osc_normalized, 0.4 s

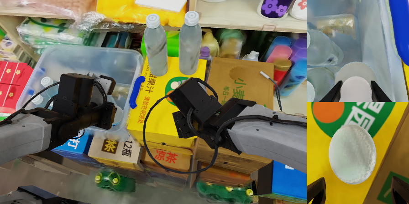R 306 19 27, 44 18 -88, 43 -90 3, 72. L 296 267 26, 56 -8 -83, -13 -99 0, 30. Camera 63 30 590, 43 17 -89, 19 -98 -10

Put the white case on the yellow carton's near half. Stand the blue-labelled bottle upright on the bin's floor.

[-0.004, -0.195, 0.140, 0.017, -0.011, 0.008, -0.45, 0.004, 0.000, 0.000, 0.004, -0.015, 0.003, 1.00]
